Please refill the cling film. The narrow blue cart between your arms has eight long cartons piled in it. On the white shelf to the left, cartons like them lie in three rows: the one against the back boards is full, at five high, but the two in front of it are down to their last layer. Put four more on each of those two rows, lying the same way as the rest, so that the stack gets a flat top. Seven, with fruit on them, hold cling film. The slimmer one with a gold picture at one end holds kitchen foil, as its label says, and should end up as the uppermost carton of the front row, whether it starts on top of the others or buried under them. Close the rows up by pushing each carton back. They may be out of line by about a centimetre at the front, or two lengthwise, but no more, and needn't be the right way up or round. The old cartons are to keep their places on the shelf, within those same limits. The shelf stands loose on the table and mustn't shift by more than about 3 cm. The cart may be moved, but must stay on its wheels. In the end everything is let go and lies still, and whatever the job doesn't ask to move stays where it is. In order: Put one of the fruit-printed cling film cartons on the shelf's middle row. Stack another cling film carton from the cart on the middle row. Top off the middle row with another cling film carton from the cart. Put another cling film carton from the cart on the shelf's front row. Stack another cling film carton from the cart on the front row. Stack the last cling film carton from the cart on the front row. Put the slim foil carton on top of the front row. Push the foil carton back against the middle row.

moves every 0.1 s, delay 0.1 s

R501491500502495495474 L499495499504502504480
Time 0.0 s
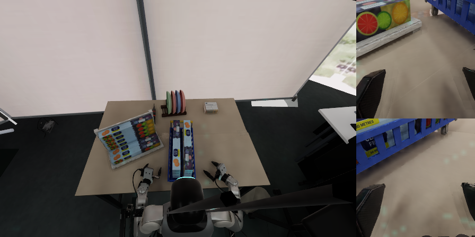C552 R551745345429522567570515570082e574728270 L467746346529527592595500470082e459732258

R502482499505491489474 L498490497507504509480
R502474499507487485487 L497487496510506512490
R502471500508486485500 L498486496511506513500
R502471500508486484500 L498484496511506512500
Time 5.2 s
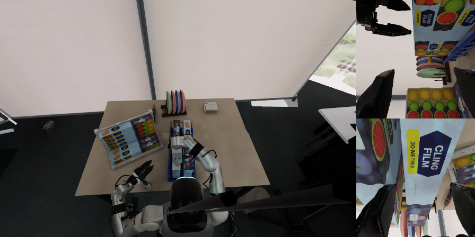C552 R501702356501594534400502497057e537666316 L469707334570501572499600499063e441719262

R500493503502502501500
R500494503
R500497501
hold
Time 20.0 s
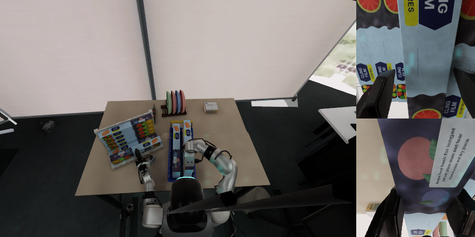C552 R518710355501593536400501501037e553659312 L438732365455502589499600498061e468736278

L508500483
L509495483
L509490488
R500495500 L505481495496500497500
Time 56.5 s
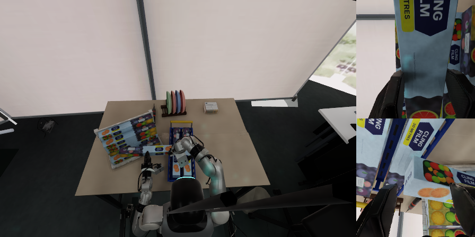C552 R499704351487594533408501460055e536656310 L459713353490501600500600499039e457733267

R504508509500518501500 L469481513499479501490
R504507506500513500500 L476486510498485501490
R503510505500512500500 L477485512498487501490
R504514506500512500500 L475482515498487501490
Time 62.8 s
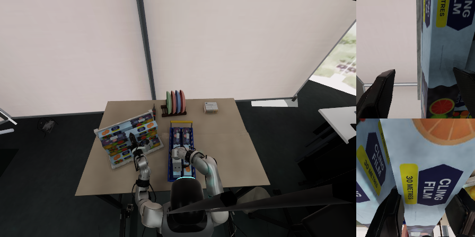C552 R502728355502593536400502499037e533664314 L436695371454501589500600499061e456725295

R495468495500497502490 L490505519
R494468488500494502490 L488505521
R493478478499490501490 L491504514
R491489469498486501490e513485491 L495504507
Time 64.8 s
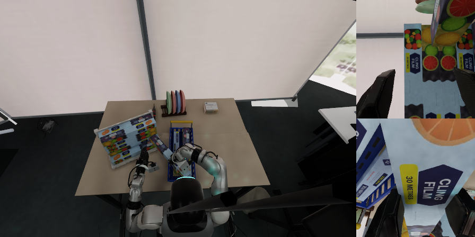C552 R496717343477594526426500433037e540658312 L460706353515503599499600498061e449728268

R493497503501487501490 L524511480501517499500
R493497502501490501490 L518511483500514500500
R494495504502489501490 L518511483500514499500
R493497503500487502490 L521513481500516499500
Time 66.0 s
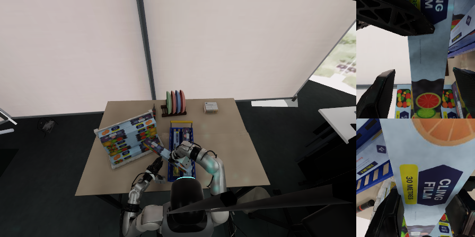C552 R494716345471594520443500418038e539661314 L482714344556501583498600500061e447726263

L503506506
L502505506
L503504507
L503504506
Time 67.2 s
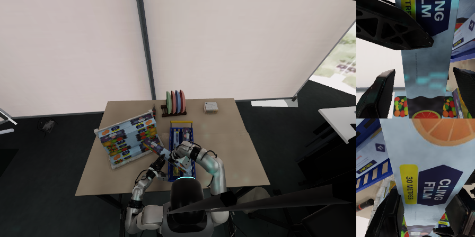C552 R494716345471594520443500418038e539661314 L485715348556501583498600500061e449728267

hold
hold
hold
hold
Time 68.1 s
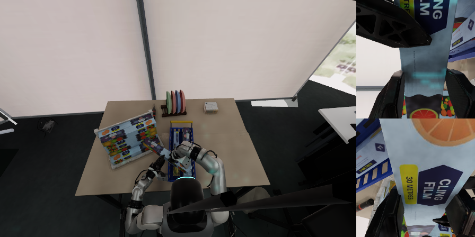C552 R494716345470593520443499418038e539661314 L485715348556501583499600499039e449728267

L502501501500501500489
L502500501500501501489
hold
hold
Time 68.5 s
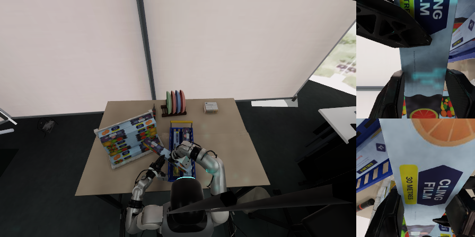C552 R494716345470593520443500418038e539661314 L485716348556501583500600499039e449728267

hold
R500500499500499499520
R500500499500499499520
R499500499500499500512
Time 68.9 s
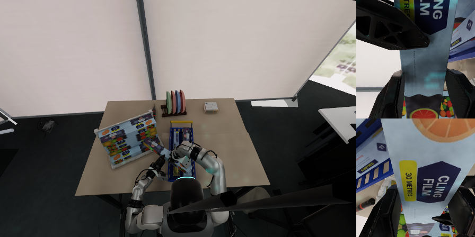C552 R494716345470593520443500418049e539661314 L485716348556503583498600497039e449728268

L500496500
L500496500
L499498500
R504486498 L500498500
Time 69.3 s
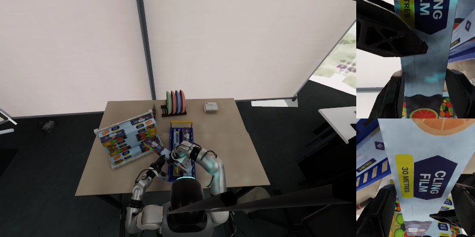C552 R493716345470593520443500418055e539661313 L485716348556503582499600498039e449728268

R507472495
R509462494
R507473496
R511488502499509499500 L488499503501493500490
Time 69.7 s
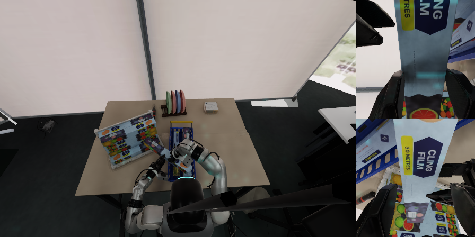C552 R495706344470593521444500417055e540657311 L485716348556502582499600498039e449728268

R515497507499516500500 L476499507501486500490
R518500507498521501500 L466498510500480500490
R518501508498522501500 L462497511500477500490
R517502507498522501500 L461500511500476500490
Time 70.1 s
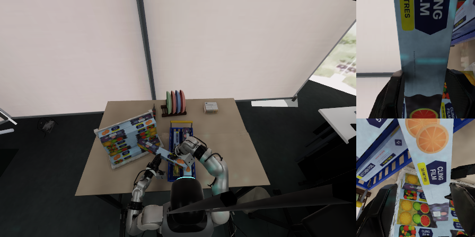C552 R500704346475593526430501428055e541655309 L477716350542502591499600499039e450729266

R518502508498522501500 L461502511500476501490
R518503508498522501500 L463505512500477501490
R518505509498522501500 L464507512500477501490
R518507509499522501500 L465509513500477501490
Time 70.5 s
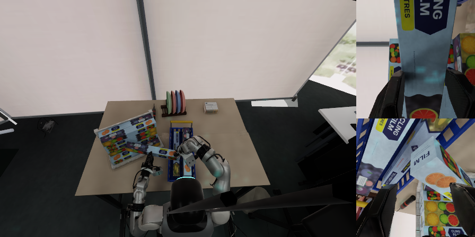C552 R506704349482593531415501448055e543653308 L464716354516501599501600499039e454732265

R518509509499523501500 L466513513499476501490
R518512508499523501500 L469516514499477502490
R518515508499523501500 L471518513499477502490
R513511506499516501500e509505504 L481513508499485502490
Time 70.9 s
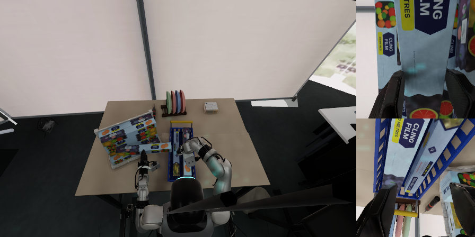C552 R511708353491593535404502471055e544653308 L451720358487501599501600499039e460734269

R510515505499513501500e509507506 L486512507499488502490
R507517504499512502500 L488511508500489502490
R506518503500512501500 L488512509500488501490
R506515502500510501500 L491510507499491502490
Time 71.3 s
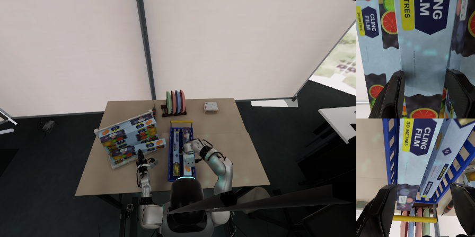C552 R515713355496593536401501486055e546655310 L444725361470502595502600498039e464736273

R507514502499508501500 L495508505500493502490
R505513501499506501500 L497506505500495502490
R504512501499505501500 L499505505500495502490
R504511500499505500500 L499503505500496502490
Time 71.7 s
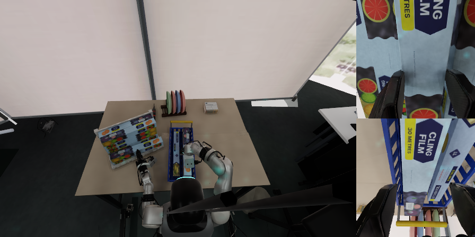C552 R517717356499593537400501494055e547656311 L441728363460503592502600498039e466736276

R503510500499504500500e504507505 L499503505500496502490
R503511500499504500500e504507505 L500503505500496502490
R501508500499503501500 L500502504501497502490
R501503501 L502500503
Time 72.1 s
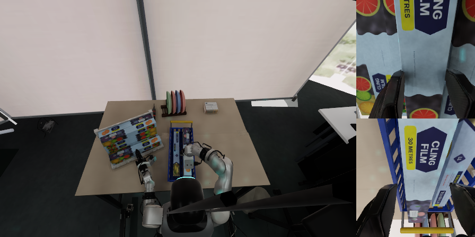C552 R517720356500593536400500499055e548658312 L439730364455503589502600497039e467736278

L504498502
L505496502
L505495502
L505496502
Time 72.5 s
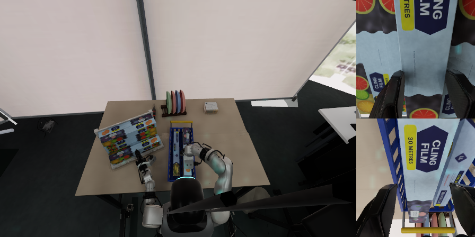C552 R517720356500593536400500500055e548658312 L438731364454503589501600497039e468736279

L505495502
L505497501
L504497501
L503498501
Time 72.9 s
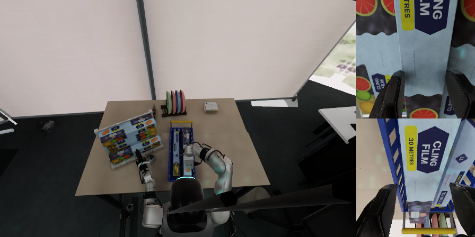C552 R518721356500593536400500500055e548658312 L439731364454502589500600498039e468736279

L501498500
hold
hold
hold
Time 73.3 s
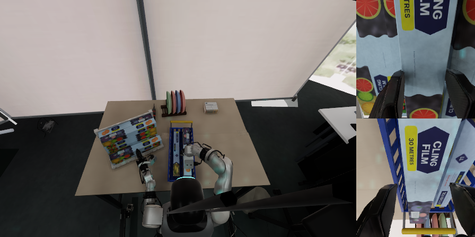C552 R518721356500593536400501500055e548658312 L439730364454501589500600498039e468736279

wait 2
R500507500 L499503501
R500513499 L499505501
R500516499 L498506502
R501514499 L498506502
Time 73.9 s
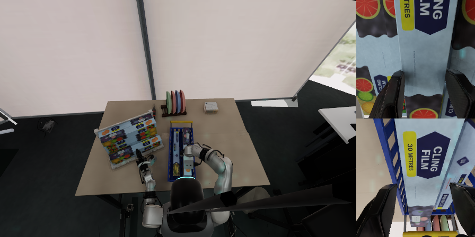C552 R517723355500594535400499501055e548659313 L439730364454501589499600499039e468736279

R501511500 L499505502
R501509500 L498504501499499500490
R501509500 L498504501
R501510500 L498504501
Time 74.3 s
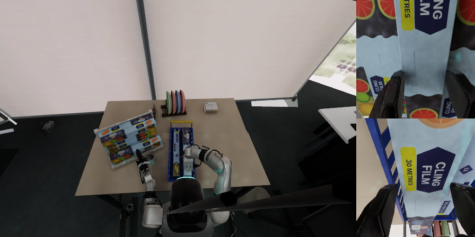C552 R517727355500594535400499502055e547661314 L439732365454501589499600498039e468736279

R501510499 L498504501
R501506499 L498503501
R502503500 L498502500
R501501500 L498502500
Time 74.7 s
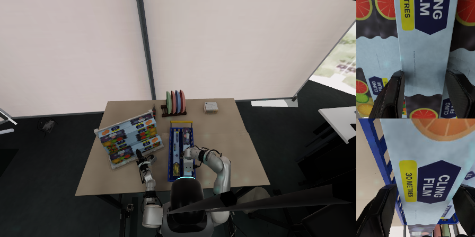C552 R517729355500594535400499502055e547662315 L439732365454501589499600498039e468736280

L498502500
L498502500
L499502500
hold
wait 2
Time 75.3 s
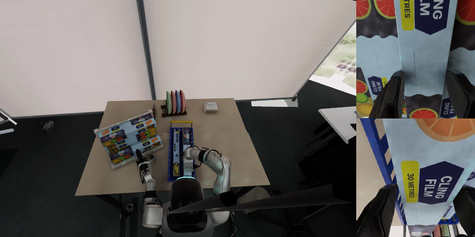C552 R518730355501593536400500501055e547662315 L439732365454502589499600498039e468736280

hold
R500500500500500499471 L499501500500500499524
R500500500500500500471 L500501500500500499524
R501500500500501500485 L500501500500500499515
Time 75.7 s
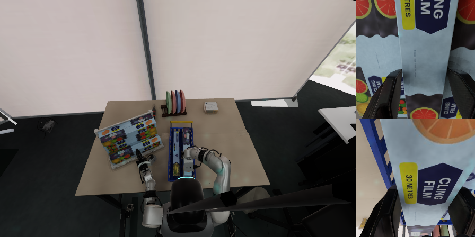C552 R518730355501593535400501500041e547662315 L438732365454501589499600498053e468736280

R500500500500501500489
R501500500500501500490
R500500500500500500490
R500500500500500500490
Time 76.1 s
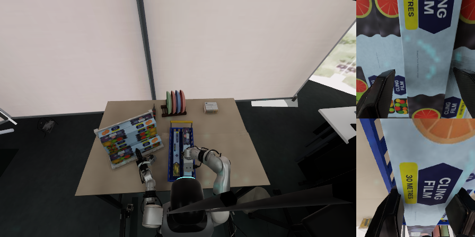C552 R518730355501593536400501500038e547662315 L438732365454501589499600498061e468736279

L504501492
L508501485
L509494484
L508487488
R499493500 L504478495
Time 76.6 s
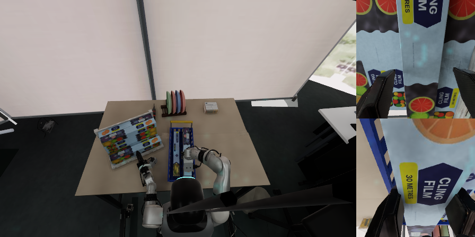C552 R518730355501593536400501500038e547661314 L440733361453503588501600498061e469737276

R499486500500498500490 L501474500
R494480498500494501490 L497480508
R489477498501490501490 L494489513
R485480497501487501490 L492500515
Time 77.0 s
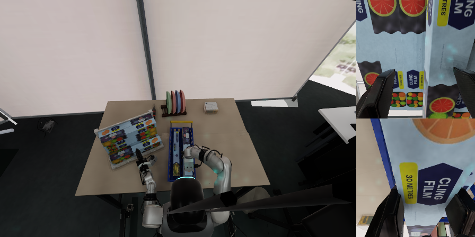C552 R517726354500594535400502496038e547660313 L441725362454501589500600499061e468736277

R486484497501485501490e503498498 L490505515
R486487497501485501490e503500500 L493504509
R485488497501485501490 L496502503
R485490498502485501490 L503500490
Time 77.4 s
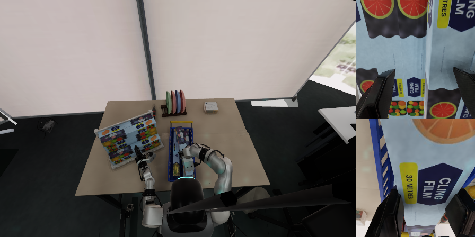C552 R513721352494594534402501480038e547659313 L438725366453501588500600499061e467735281

R485490497501485501490 L508498480
R484491497501485501490 L514493477500507501500
R484490497501485501490 L518488480502515501500
R485490497502485501490 L523487483502521501500
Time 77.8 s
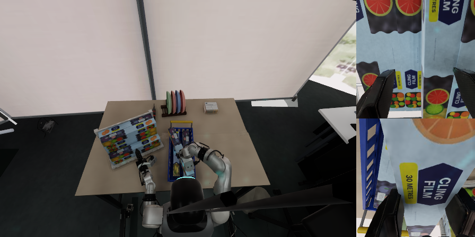C552 R509719351488594531407501463038e546659313 L441726360457503590500600497061e466736275

R485491497502485501490 L527488484502523499500
R485492497502485501490 L528487484502522499500
R484493497502485501490 L528488484502522499500
R485493497501485500490 L528489485501522499500
